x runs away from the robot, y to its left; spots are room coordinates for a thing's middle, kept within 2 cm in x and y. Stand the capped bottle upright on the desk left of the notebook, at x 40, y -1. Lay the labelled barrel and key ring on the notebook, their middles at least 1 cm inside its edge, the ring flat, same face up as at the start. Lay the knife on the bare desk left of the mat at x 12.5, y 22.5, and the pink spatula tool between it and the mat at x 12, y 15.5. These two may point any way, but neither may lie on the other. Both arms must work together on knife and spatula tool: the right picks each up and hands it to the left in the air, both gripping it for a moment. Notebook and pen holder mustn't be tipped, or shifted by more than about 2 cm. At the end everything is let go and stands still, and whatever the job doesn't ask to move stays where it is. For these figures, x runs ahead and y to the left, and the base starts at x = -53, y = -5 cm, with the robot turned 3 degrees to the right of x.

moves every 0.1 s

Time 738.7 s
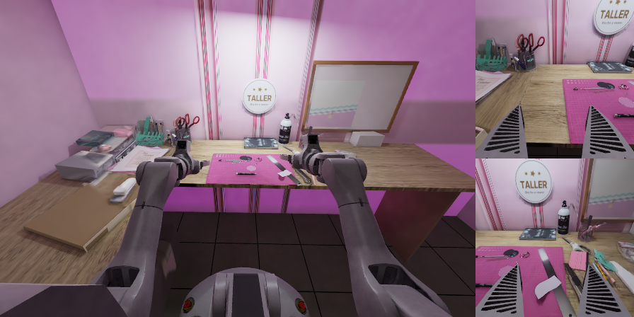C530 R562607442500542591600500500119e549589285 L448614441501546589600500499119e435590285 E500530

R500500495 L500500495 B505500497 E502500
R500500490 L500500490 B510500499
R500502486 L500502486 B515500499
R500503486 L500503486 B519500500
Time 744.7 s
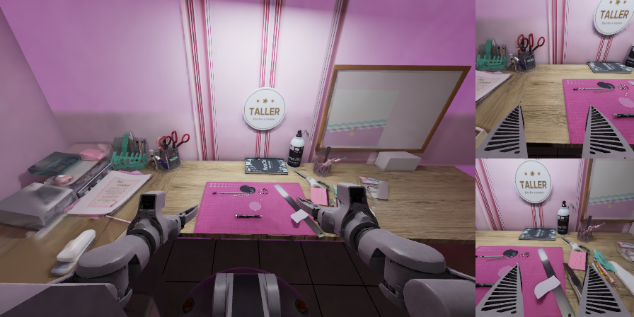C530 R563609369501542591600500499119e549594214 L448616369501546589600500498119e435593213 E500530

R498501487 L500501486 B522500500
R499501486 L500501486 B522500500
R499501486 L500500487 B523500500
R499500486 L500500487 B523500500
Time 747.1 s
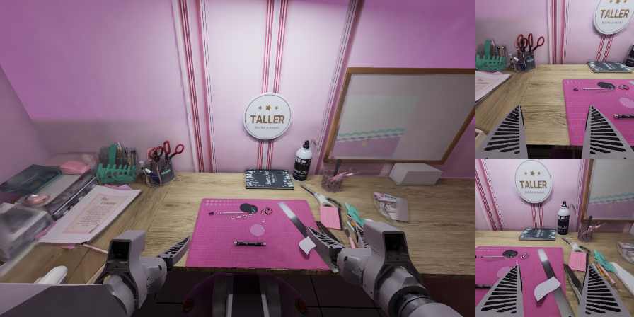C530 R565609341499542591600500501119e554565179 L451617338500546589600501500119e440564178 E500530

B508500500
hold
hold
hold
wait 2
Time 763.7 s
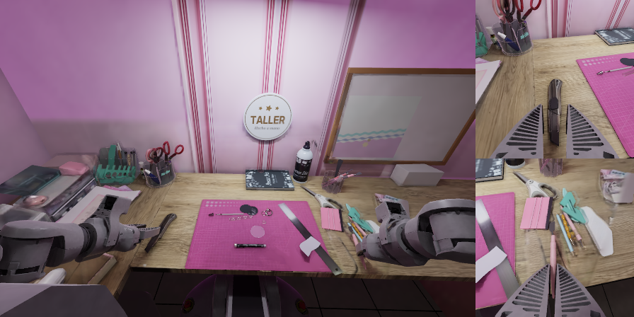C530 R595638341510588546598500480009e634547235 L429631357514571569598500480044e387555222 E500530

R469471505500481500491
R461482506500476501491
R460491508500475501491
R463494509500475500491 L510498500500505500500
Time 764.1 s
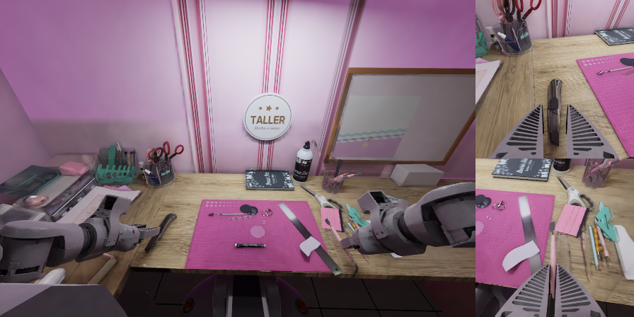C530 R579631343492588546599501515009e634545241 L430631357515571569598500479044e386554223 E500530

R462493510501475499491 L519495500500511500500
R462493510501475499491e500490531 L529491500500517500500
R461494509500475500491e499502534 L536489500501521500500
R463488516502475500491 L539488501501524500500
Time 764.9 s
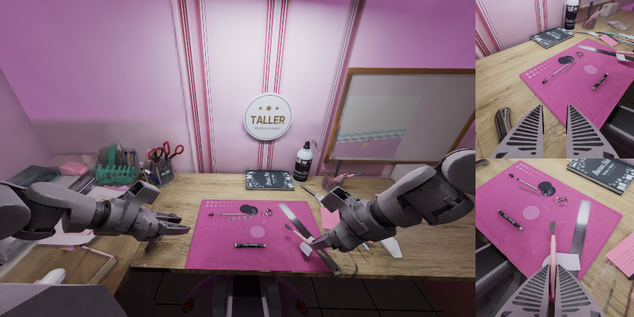C530 R558633344471590534579502562009e633550258 L458624355549571550573498431044e380538240 E500530

R430471529504458501491e472529574 L538484505502525501500e500484542
R431471528504459500491e473514574 L538478509503524500500
R436471527504462500491e475501570 L537476511504524501500
R442471526504465500491e476493562 L536474512505524501500e505507545
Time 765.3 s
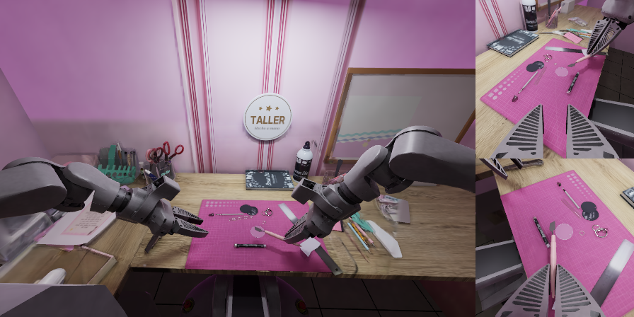C530 R536631349458589515540503592009e625558280 L475624352564572528544496410044e381532261 E500530

R447472525504468501491e476489554 L539468516506526500500e508537543
R455475522504474502491 L551468517505528499500e515548553
R462481517503478502491 L558469516505528498500e523539563
R470487511502483502491 L558481517505521498500e525528555
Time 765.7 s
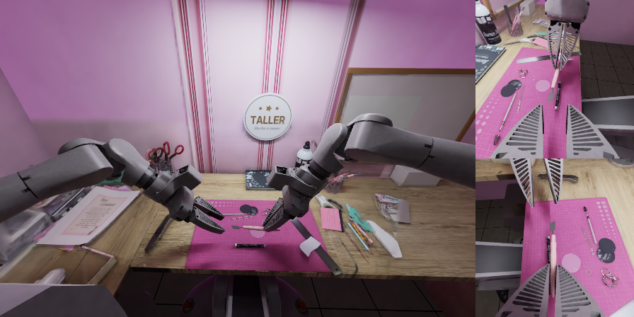C530 R523626354454589503508501600009e617555295 L489620352569572507514497401044e385544276 E500530

R476490508502488502491 L553498514504513498500
R487494503501494501491 L538509507502506498500
R494496500 L527511504502502499500
R497498500 L513508502
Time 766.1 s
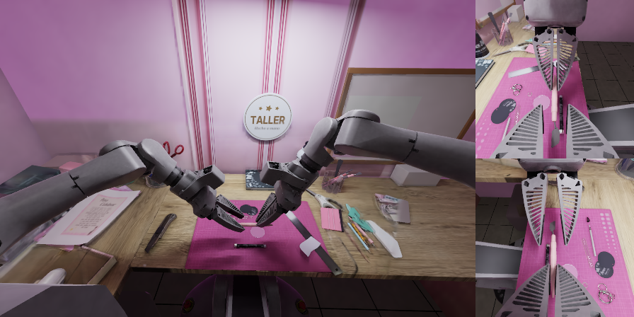C530 R517624356453588499499500600009e614554300 L505623356571571502503500400044e393552288 E500530

R498499499 L505502500
hold
hold
hold
hold
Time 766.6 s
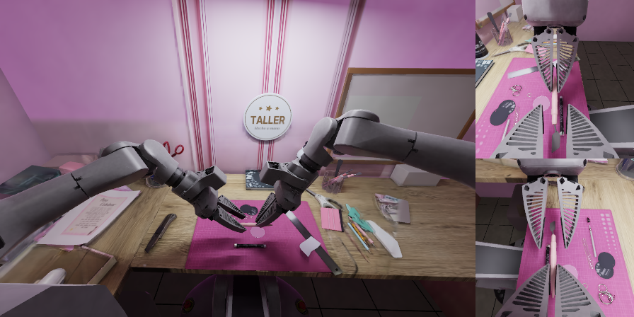C530 R517624356453588499498500600009e613554300 L505623356571571502503500400044e393552288 E500530

hold
hold
L500501500500501500460
L500501500500501499460
L501500499500501499476
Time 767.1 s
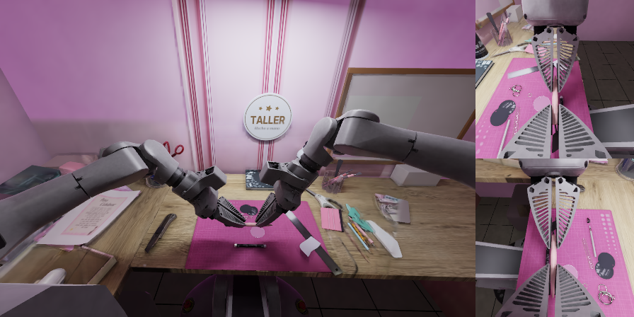C530 R517624356453588499498500600009e613554300 L505623356571571502502501400010e394553289 E500530

L501500499500500500491
L500500499500500500491
L500500499500500500491
hold
R500500500500500500540
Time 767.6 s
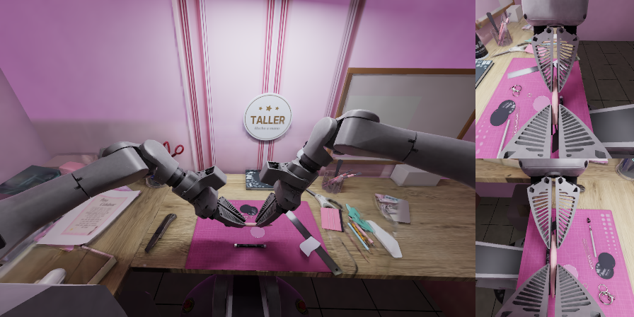C530 R517624356453588499498500600014e614554300 L505623356571571502502501400010e394553288 E500530

R500500500500500500540
R507489501500500500538
R513478502500500499514
R520485524500503492506 L493501501500495500491
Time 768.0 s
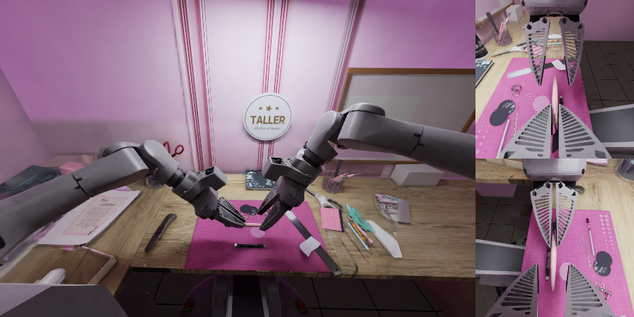C530 R519620356454589499497500600054e615552300 L505623356571571502502500400010e394553288 E500530

R524498543500506485500 L485502502500490500491e487491482
R520509555500506481500 L473507500499483500491e481488469
R515512557500506481500e452471544 L464508502499478501491
R510511551501506483500e452471537 L461515497497477502491
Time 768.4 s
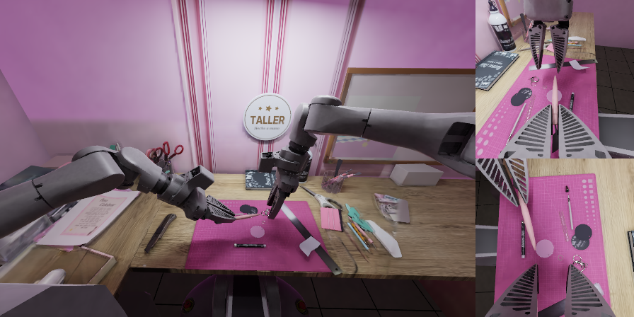C530 R530627376480598499506502600055e599544315 L495622360569569522529502404010e386548276 E500530

R508505549502505485500 L462518493497477502491
R505505536501503489500 L462518493497477501491
R502505526501502492500 L463520491496478501491
R501503513500501496500e483487508 L463520491496478501491e498516458
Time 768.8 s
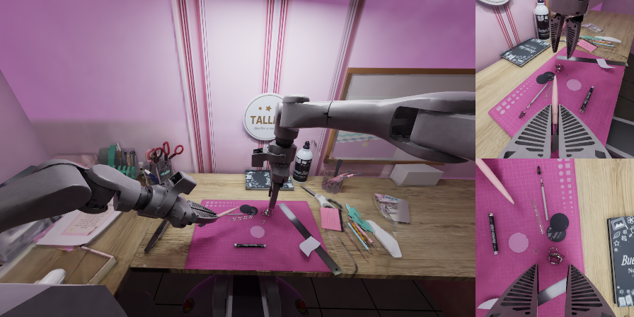C530 R532630388494600500511501599055e585539323 L480623363558569544559502419010e382545260 E500530

R499500504e494485504 L464519491497477501491e502529457
R499494506 L467520488496476499491
R500497503 L469517490496477499491
L468513494497477499491
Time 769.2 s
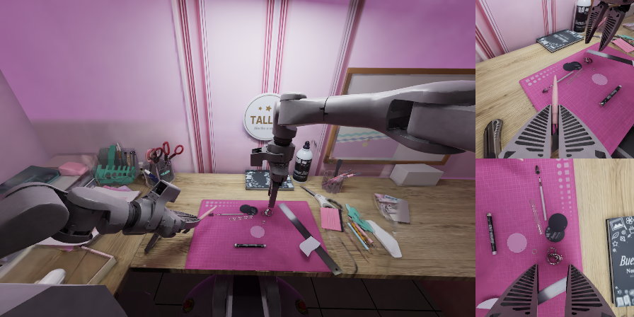C530 R532629389495600500511500599055e584535324 L465628363540570559582501443010e384556246 E500530

Re501491501 L467510497499477499491
Re501489501 L468511498499477499491
R500495504 L469513498499477499491
L476521500499482499491
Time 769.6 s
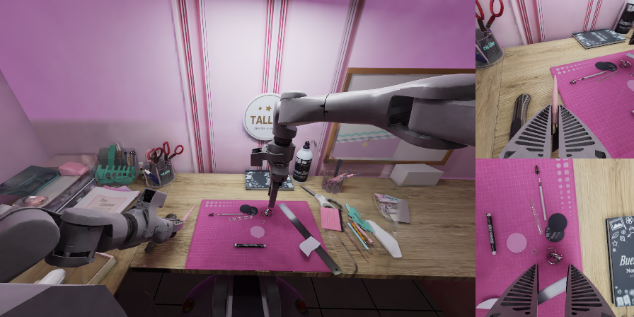C530 R532629389495600500511500599055e584533324 L452631363521570568595501469010e391568236 E500530

L485531499499488499491e509511490
L490529500500493499491e502501495
L495523500
Re500490501 L499515499
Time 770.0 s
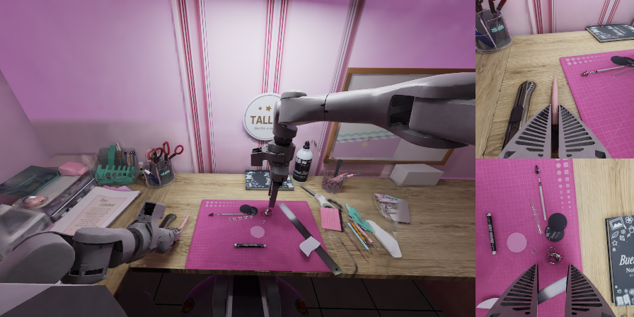C530 R532630389495600500511501599055e584533324 L449642363514570570598500480010e393571234 E500530

Re500489501 L499508499
R499496504 L499504500
L500502500
hold
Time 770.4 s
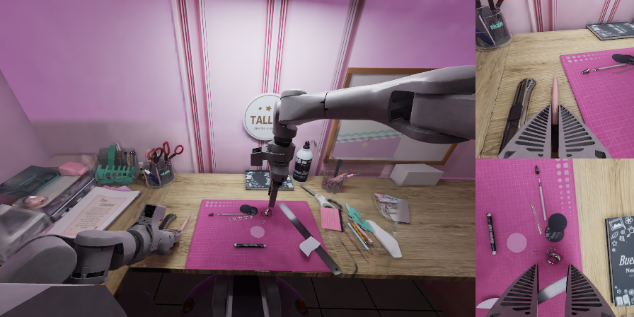C530 R532629389494600501511500599055e584531325 L448643363514570570598500480010e393571233 E500530

hold
hold
hold
hold
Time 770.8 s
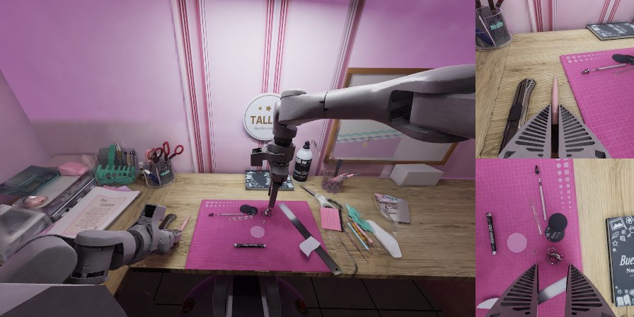C530 R532629389495600500511500599055e584530325 L448643363514570570598500480010e393571234 E500530

hold
hold
L500500499500501500521
L500500499500501500521
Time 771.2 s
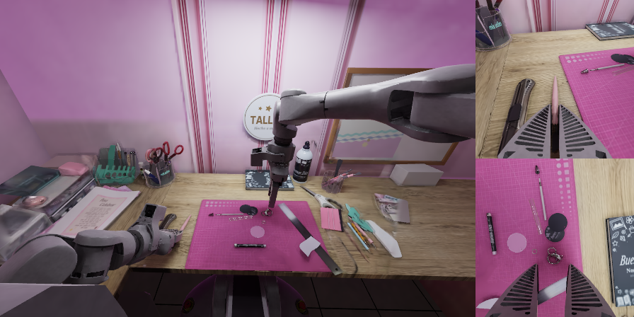C530 R532629389495600500511500599055e584530325 L449643363515570570598500479019e393571234 E500530

L498486498500500501518
L499471496
L515465493499509501500
L529466492498518502500
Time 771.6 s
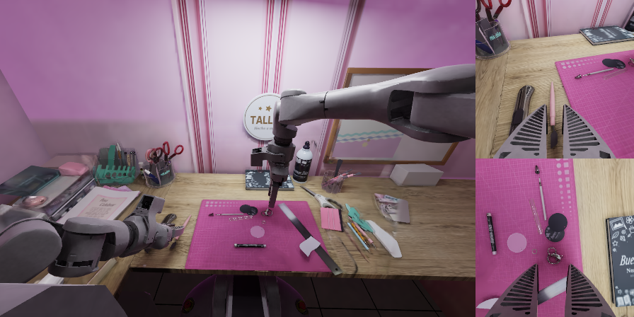C530 R532629389495600500511500599055e584530325 L452633361519572567596500472029e391568236 E500530

L538478493497524504500
L541490494497527505500e475454545
L541495495497528506500e478447551
L537494498498528506500
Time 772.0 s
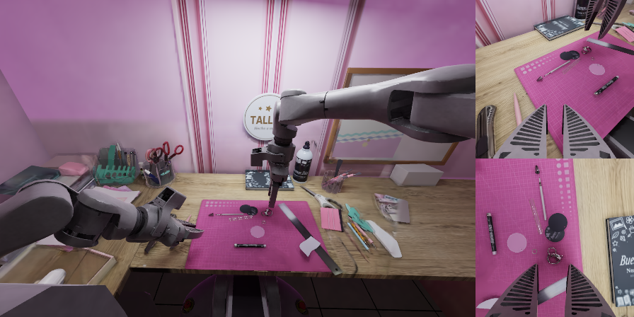C530 R532629389495600500511500599055e584530325 L468631356536576553582501442029e384555250 E500530

L535492502499527506500
L535489505500526505500
L536485509501526505500
L538484509500527504500
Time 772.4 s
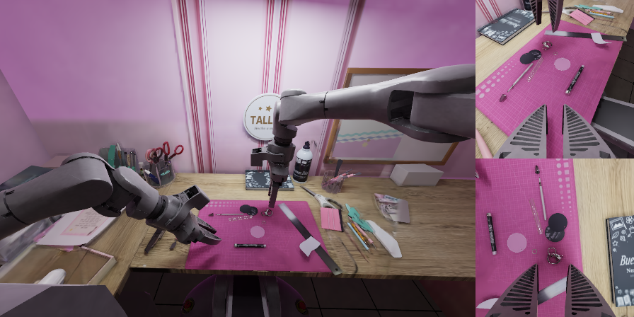C530 R532629389495600500511500599055e584530325 L484634352548582532553502415029e384546271 E500530

L541482509500527503500
L542481509501526503500
L541483508501524503500
L538485506500522502500
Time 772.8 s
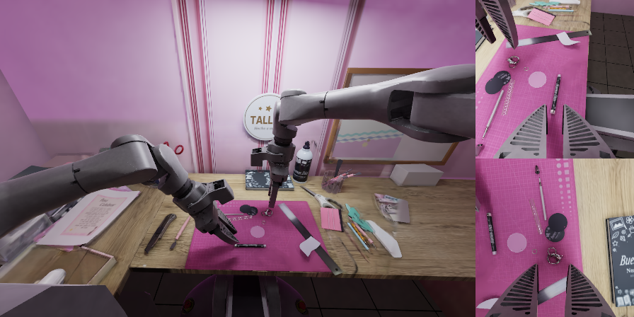C530 R532629389495600500511500599055e584530325 L501632350550586508515500401029e394544294 E500530

L530487506500516501500
L523489505500512500500
L513493502500507500500
L505495502
